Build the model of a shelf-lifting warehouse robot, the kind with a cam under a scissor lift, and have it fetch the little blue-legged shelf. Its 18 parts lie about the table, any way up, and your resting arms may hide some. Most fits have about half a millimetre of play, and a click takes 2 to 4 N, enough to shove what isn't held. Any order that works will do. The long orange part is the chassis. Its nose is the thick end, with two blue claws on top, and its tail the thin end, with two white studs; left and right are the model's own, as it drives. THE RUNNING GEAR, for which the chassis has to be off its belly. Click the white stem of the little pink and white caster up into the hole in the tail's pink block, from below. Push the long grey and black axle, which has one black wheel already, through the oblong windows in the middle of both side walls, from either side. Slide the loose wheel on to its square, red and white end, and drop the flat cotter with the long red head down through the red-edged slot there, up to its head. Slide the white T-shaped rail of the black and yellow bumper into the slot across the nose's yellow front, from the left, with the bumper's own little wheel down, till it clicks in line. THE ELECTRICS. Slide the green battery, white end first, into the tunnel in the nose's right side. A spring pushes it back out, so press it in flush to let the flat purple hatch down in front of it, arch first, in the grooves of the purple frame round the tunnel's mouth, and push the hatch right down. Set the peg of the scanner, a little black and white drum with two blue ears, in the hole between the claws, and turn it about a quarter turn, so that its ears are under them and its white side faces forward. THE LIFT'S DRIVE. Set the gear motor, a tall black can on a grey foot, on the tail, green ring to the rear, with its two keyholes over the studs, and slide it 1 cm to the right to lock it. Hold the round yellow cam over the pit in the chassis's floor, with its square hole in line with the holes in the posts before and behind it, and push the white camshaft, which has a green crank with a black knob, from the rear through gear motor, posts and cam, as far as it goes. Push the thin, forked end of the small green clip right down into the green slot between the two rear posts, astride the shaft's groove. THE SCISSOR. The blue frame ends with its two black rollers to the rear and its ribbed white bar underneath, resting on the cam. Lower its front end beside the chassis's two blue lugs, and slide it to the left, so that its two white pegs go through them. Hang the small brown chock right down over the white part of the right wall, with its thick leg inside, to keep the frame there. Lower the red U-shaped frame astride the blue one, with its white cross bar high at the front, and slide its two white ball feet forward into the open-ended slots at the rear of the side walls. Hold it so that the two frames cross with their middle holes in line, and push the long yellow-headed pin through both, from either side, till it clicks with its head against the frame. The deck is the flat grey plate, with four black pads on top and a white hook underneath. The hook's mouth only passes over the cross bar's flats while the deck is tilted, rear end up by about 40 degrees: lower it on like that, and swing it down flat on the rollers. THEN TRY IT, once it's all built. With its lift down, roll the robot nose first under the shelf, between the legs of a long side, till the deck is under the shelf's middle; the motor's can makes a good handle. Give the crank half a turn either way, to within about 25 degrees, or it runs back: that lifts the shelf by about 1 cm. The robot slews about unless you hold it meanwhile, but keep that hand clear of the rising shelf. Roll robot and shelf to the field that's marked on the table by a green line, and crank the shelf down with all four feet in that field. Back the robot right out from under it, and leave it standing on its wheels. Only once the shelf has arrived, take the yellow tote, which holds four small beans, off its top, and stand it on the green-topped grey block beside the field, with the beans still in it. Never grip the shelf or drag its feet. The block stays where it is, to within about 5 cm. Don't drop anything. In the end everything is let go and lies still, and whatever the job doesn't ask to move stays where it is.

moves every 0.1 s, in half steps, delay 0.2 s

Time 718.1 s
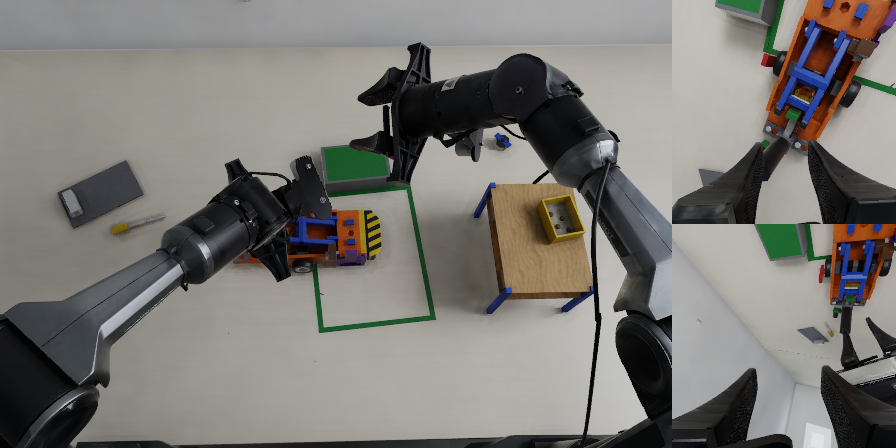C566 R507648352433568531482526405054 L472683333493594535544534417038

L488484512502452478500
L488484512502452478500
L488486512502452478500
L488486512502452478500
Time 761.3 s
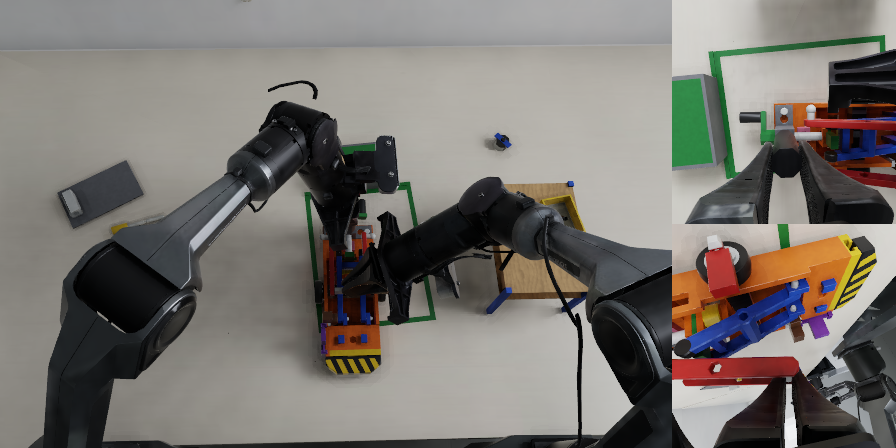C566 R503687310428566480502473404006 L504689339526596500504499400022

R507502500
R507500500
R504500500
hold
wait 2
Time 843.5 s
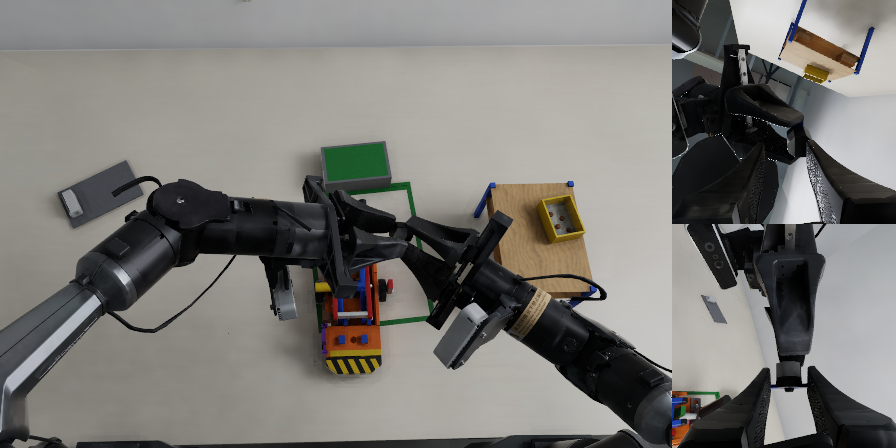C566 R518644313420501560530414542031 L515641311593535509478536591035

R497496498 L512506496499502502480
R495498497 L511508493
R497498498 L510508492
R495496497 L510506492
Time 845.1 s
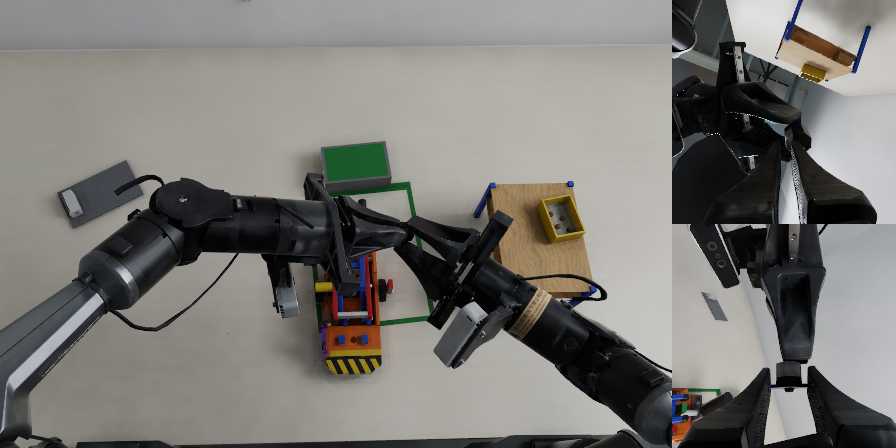C566 R518644313421503561529414542031 L516641312593535510477536591020

R495492497 L479496496
R495492497 L472492497
R497496498 L470494495
L475500499
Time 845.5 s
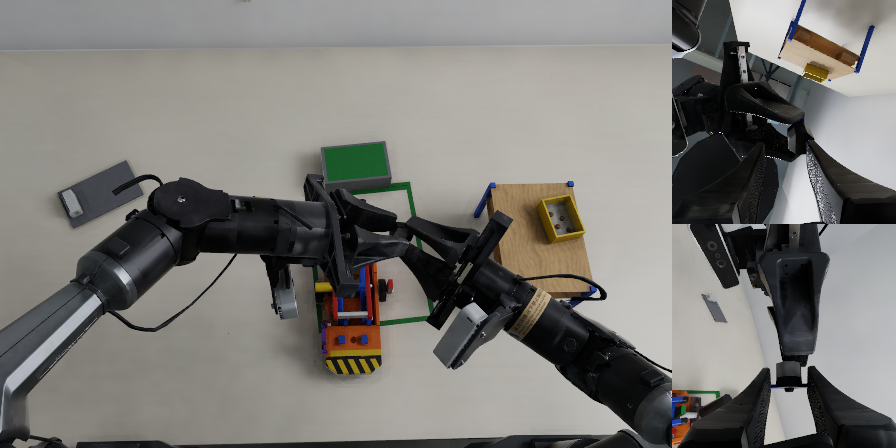C566 R518643313420501560530414542031 L515640311593535509478536591035

R506508506 L477502500
R507510507497504498490 L475500499
R507510507495504497490 L473496498
R507510507497504498490 L472494497
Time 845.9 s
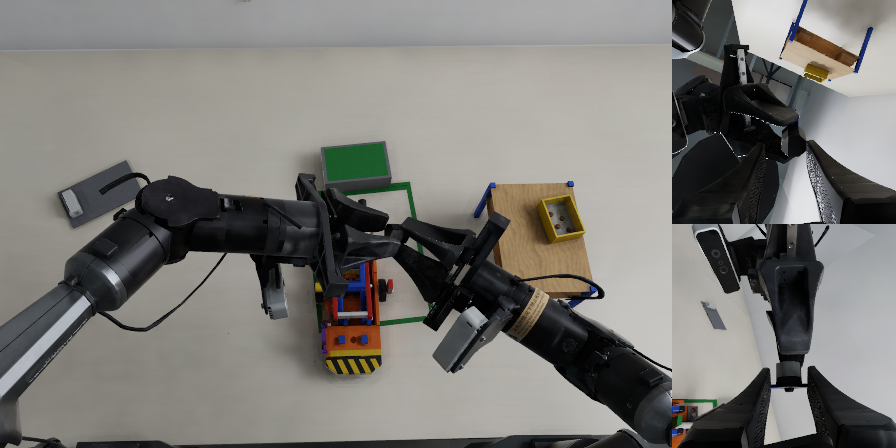C566 R516642311418499557530414541031 L513640311593535508478536591035

R507510507498504496490 L474496496
R506508506 L480498497
R504506505 L485500498
R502504501 L488500500
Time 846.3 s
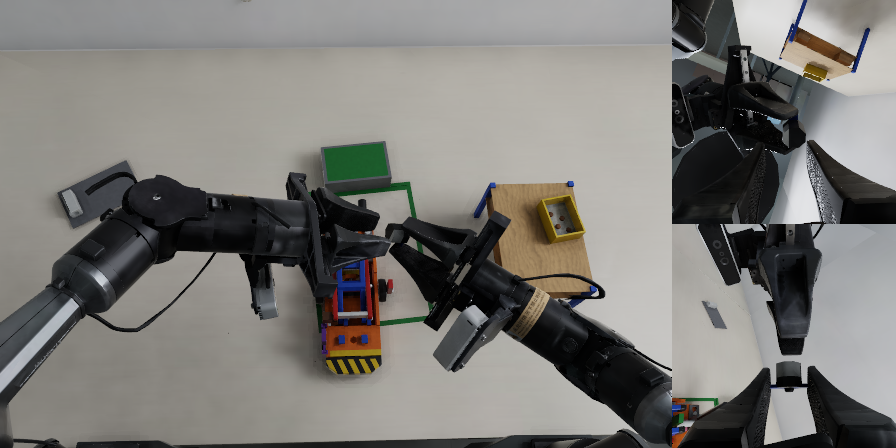C566 R517642312419500558530414542031 L510639310593535508478536591035

L488500500
L488500500
L491500499
L494502499
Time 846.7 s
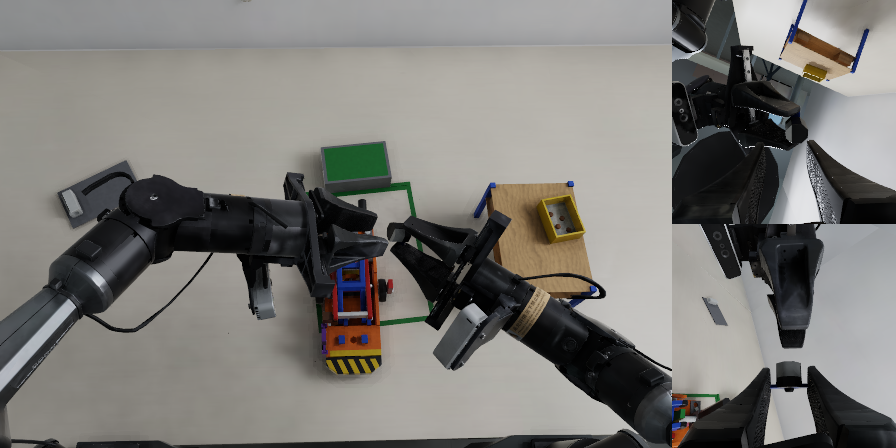C566 R517643312419501559529414542031 L509639310593535509478536591035

hold
hold
hold
hold
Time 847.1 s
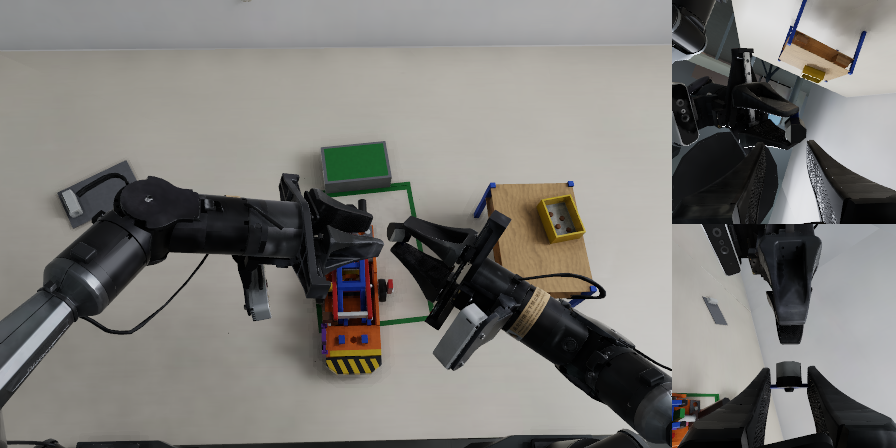C566 R517643312419501559529414542031 L508639310593536509477536590035

L515504502
L526508504
L532512506
L527510510
L527506514
L527504514
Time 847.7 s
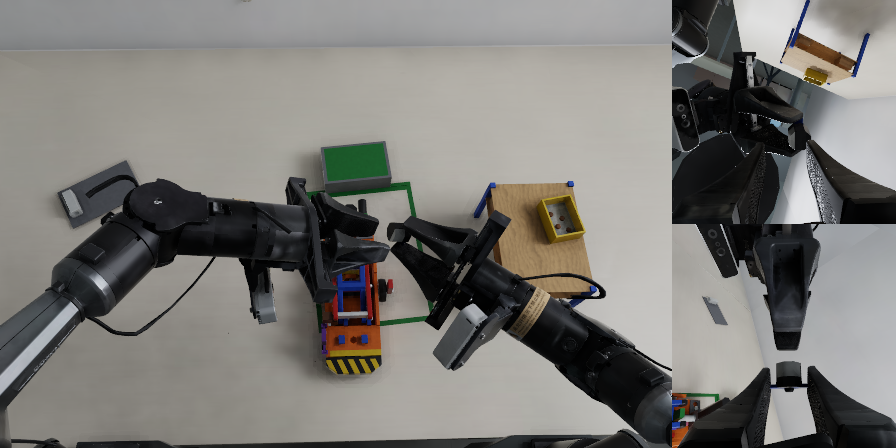C566 R517643312419501559529414542031 L511640309593537508478536591035

L527504514
L527506514
L520504513
L520504513
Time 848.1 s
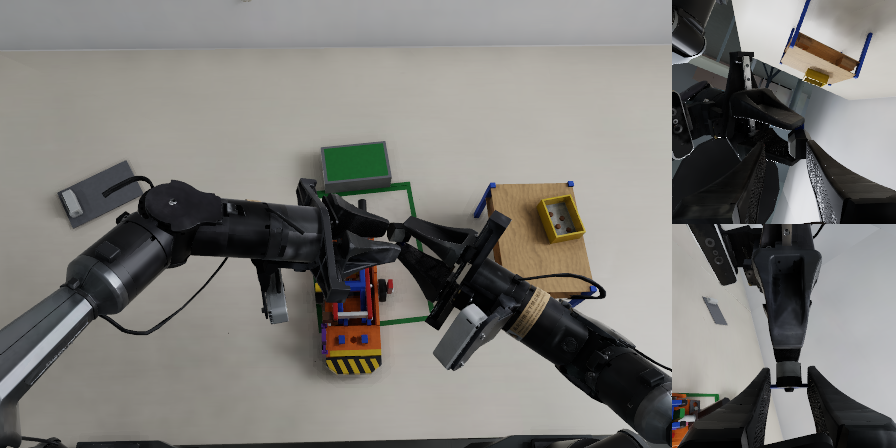C566 R517643312419501559529414541031 L513641310593537508478536591035

L524504510
L523502509
R497496498 L521500508
R495494497 L517498506
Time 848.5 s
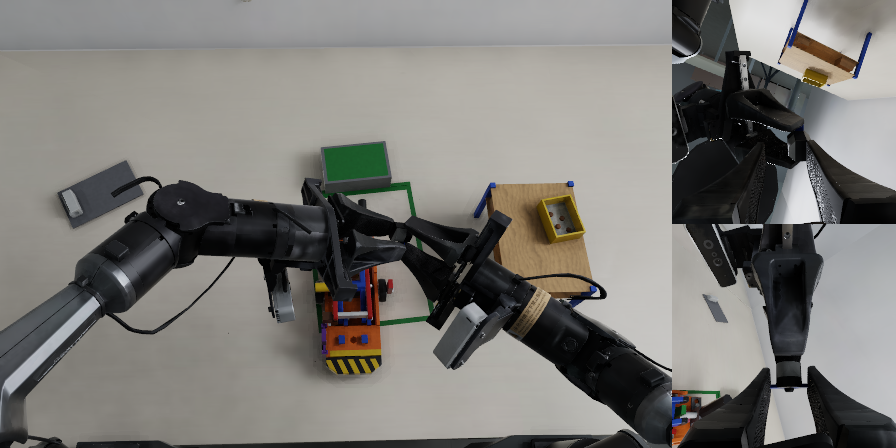C566 R518644313420502560529414542031 L515642310593537509477536590035

R496494495 L516500505499500497466
R496494495 L516498505499500497466
R495496497 L518498497499504497480
R495496497 L519498495
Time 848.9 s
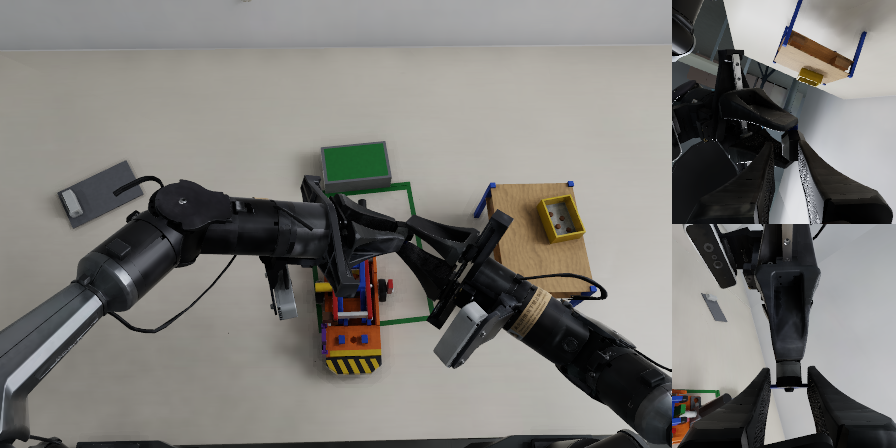C566 R518644313420502560529414542031 L515643312592537511475535590012

R495494497 L516498493
R494496494 L516500493
R494496494 L514500492
R493496496 L514500492
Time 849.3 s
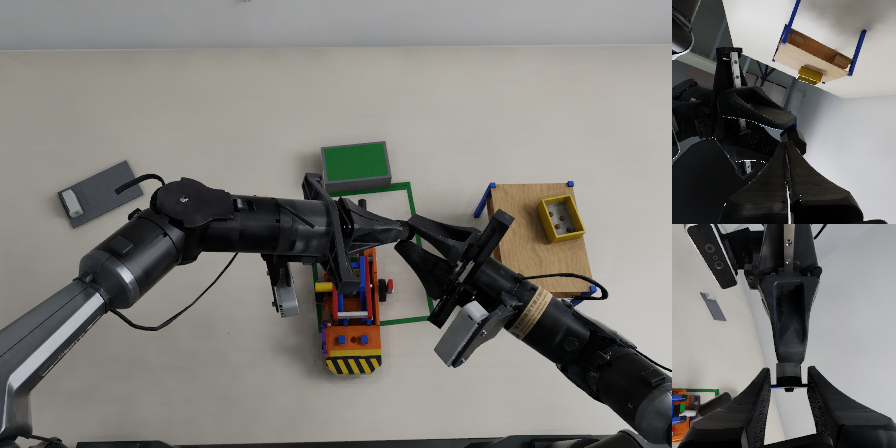C566 R519644313421502561530414542031 L515642312592537511475535590000

R493496496 L514500492
R494496494 L514500492
R494496494 L514500492
R493496496 L514500492
R493496496 L514500492
R494496494 L514500492
R494496494 L508500495499502497535
R493496496 L500500500500500500535
R491494495 L498498499500500500525
R493494496 L497496498498500499506
R493494496 L488492497
R495494497 L480492497
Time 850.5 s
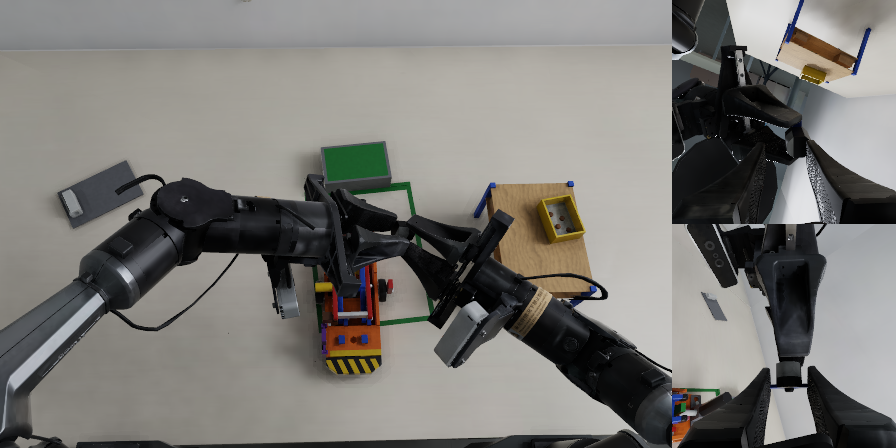C566 R519644313421502561529414542031 L515642312593536510477536590035

R497498498 L476492497
L482496498
R502504504 L481498500
R506506509496506500490 L480498502
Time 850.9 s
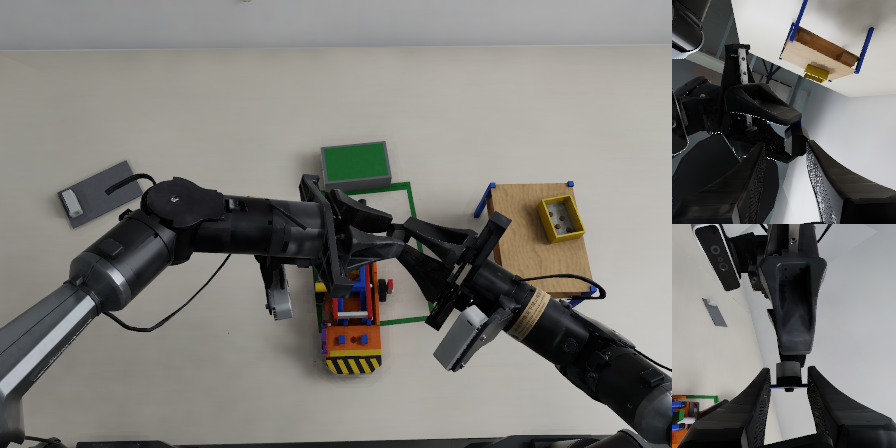C566 R517643312418500558529413541031 L514640310593535508478536591035

R508506510496506500490 L477496500
R508506510497506498490 L477496500
R508506510497506498490 L479496499
R506504506 L486498500
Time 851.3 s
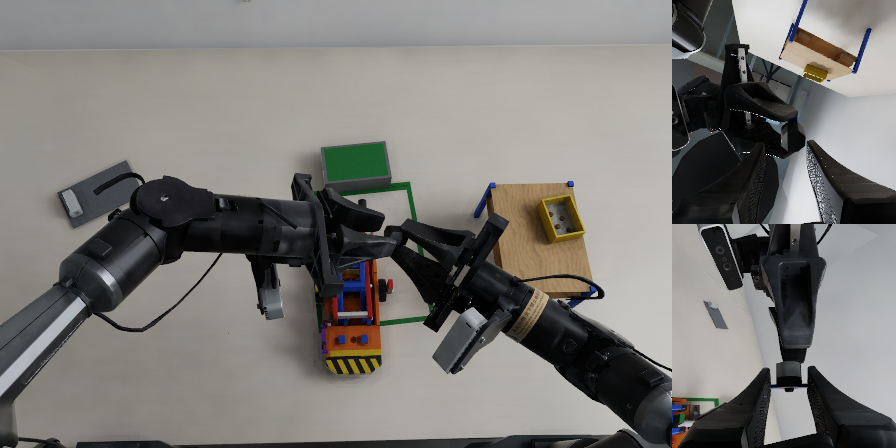C566 R516643311418500557528413541031 L511639310593535508478536590035

R504500505 L490500501
L492502502
L492502502
L492502502
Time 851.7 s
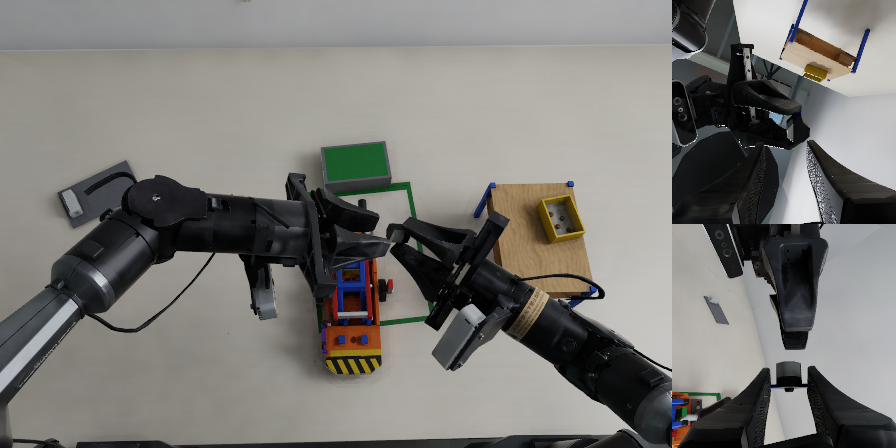C566 R517644312419502559528414542031 L510639310593535508478537590035

L494502501
hold
hold
hold
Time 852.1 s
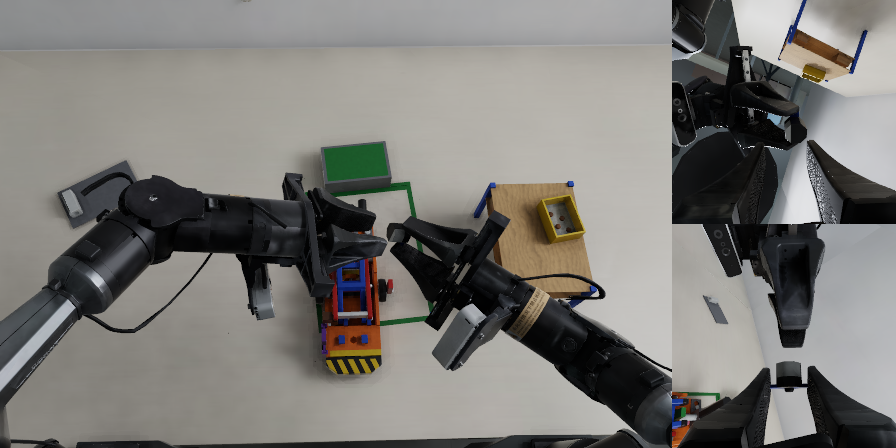C566 R517643312419502559529414542031 L509639310593536509477536590035

hold
R499512516497498501490
R500522531493498500490
R497536550488494500490
R495548561484490499490
R494538543487490502490
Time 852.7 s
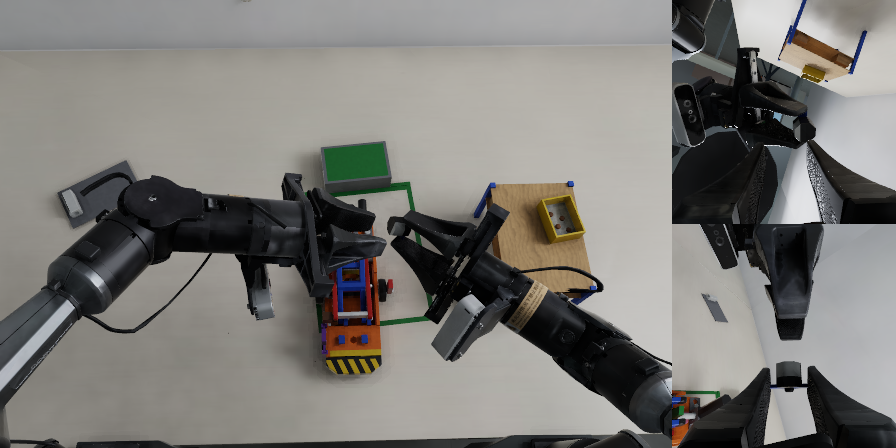C566 R518645316420503560529415544031 L509639310593536509477536590035

R495540542487490502490
R496544549485490502490
R496544549486490500490
R495546553483490501490
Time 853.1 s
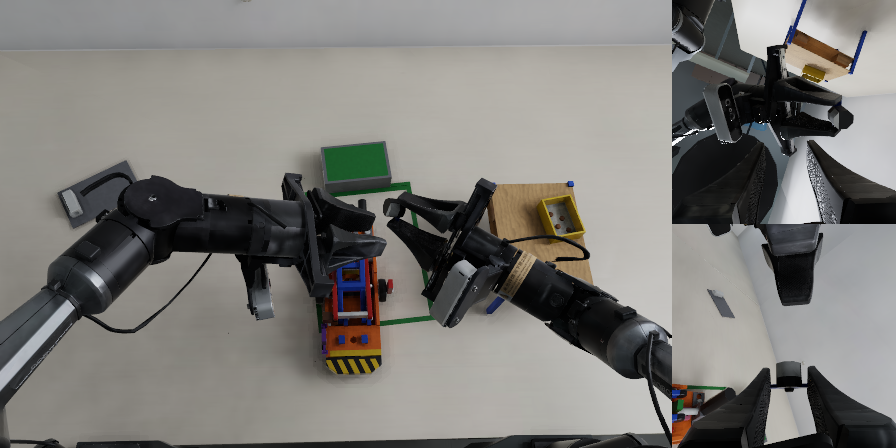C566 R517652325418507556528419551031 L509639310593536509477536590035

R496550556483488501490
R497546550485490502490
R497548550485490502490
R495552553483490501490
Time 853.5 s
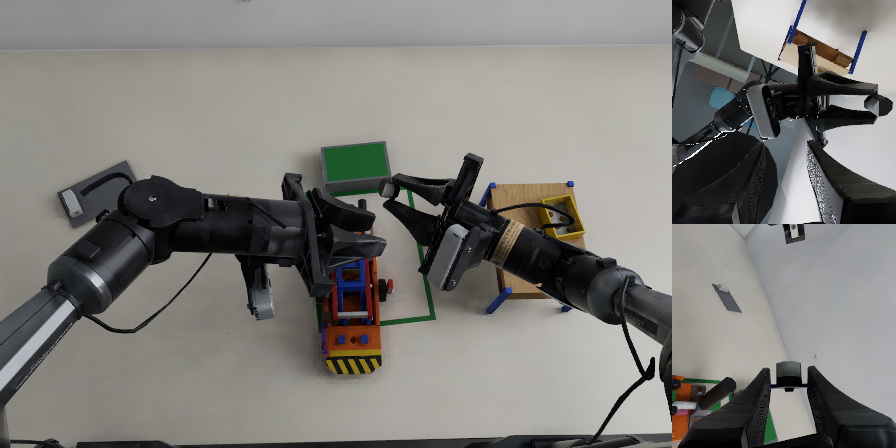C566 R517659335416512552526424560031 L509639310593536509477536590035

R496550552483490501490
R499546544485490502490
R500530523490492501490 L502512523496498500500
R499518506494494501490 L505524545488496500500
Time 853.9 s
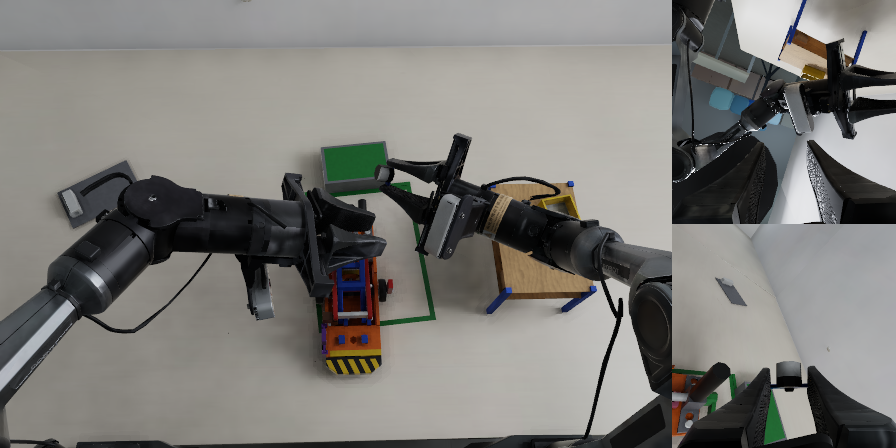C566 R516666345414516548524430567031 L509639310593536509477536590035

R499508494 L506540567483494501500
R499506494 L506546577481494500500
R499506494 L505542571481494500500
R499506494 L503544568482494498500
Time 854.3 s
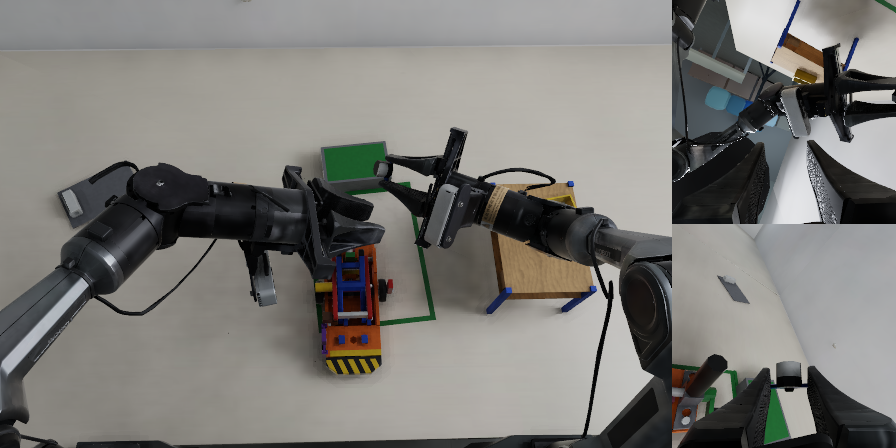C566 R516669347413517546523432569031 L509644317592537509475541588035

R500504496 L502546569480492497500
R502502497 L500552573480492497500
L501536555485494498500
L498532548486494496500
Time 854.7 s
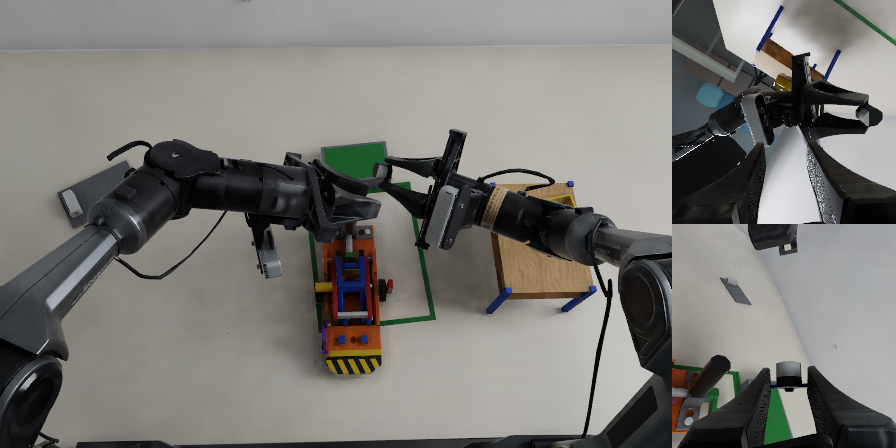C566 R516669347412517545523432570031 L509652328592539509471549582035

L499530544486496496500
L499532544486496496500
L499530539488496497500
L501522529490496496500
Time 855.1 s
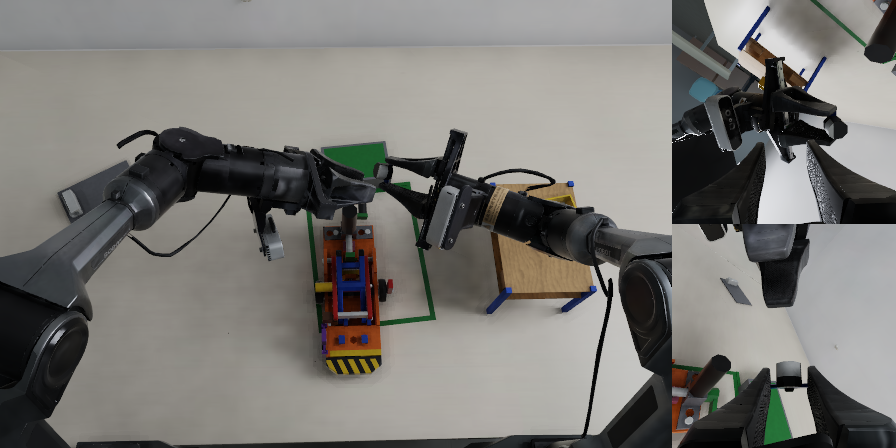C566 R516669347412517545523432570031 L508658335591540508469555577035

L500516523492498497500
L502514520493498496500
L502512520495498497500
L500514519495498497500
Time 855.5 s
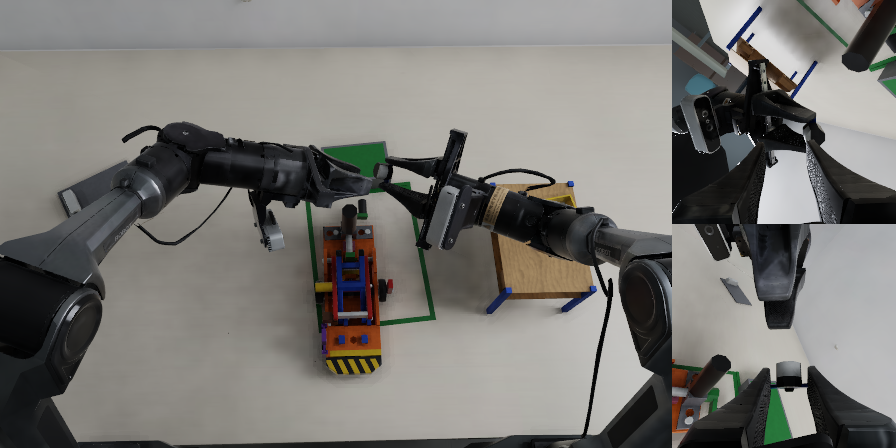C566 R516669347412517545523432570031 L507662339591540508468559574035

L500512519495498497500
L500512519495498497500
L501510517495498497500
L503508511
